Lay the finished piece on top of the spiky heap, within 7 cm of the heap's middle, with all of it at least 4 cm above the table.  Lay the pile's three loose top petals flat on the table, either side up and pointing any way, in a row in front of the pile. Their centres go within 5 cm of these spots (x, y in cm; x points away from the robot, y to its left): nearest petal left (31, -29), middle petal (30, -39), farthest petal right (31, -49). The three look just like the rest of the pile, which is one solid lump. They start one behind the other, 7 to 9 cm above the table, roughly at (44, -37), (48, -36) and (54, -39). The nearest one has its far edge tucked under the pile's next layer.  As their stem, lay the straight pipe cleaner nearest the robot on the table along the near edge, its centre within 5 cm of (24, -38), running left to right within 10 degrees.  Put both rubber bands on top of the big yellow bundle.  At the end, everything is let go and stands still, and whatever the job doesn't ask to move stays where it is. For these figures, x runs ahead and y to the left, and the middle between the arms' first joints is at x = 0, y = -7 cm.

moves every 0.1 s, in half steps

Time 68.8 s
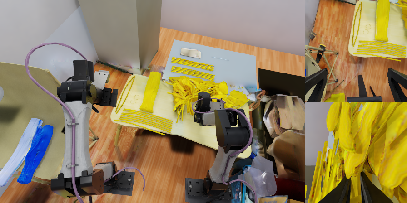C559 R587715383544549575515578439014 L454653346507587548599500485090

R501506494496500499495
R501506494496500499495
R501504496498500498495
hold
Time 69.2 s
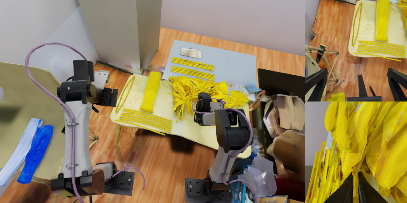C559 R587716382544550574516577439007 L454653346507587548599500485090

hold
hold
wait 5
R497496492503504506495
R496494486506508511495
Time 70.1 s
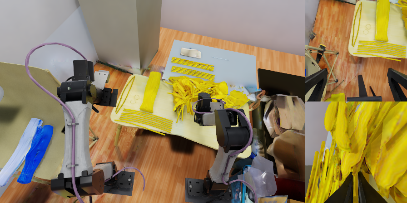C559 R587716382544550574516577439006 L454653346507587548599500485090

R495492483508512515495
R494492477509514519508
R496492476509514519500
R497492478507512517500
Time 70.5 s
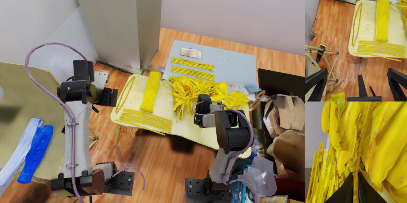C559 R587717380544551574508580440005 L454653346507587548599500485090

R500486488508510511500
R499480496507506507500
R500480498507504505500
R500478498507504503500
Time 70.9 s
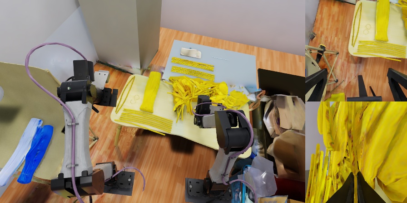C559 R587717379544552573505580441004 L454653346507587548599500485090

R498478498505504503500
R498478500504504501500
R501480504506502501500
R501482506506502499500
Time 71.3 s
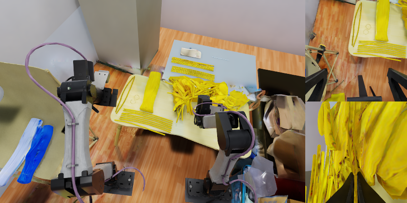C559 R587717378544553573503580440004 L454653346507587548599500485090

R501486508
R501488508
R501488508
R501488508
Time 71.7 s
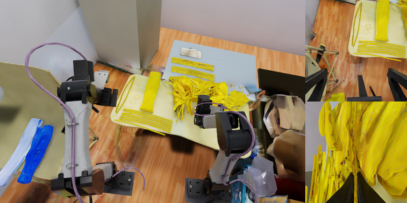C559 R587716378545552573503580441004 L454653346507587548599500485090

R501490508
R499490508
R499492506
R499492506
R499494506
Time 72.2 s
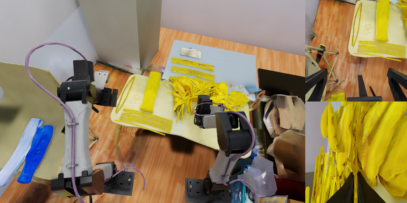C559 R587715378546551573503581441004 L454653346507587548599500485090

R497496507
R497496507
R497498505
hold
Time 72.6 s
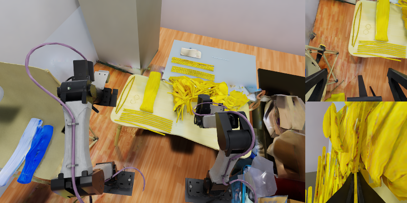C559 R587715379546550573503582442004 L454653346507587548599500485090

hold
hold
hold
R495500495511500502508
R492498491523504502500
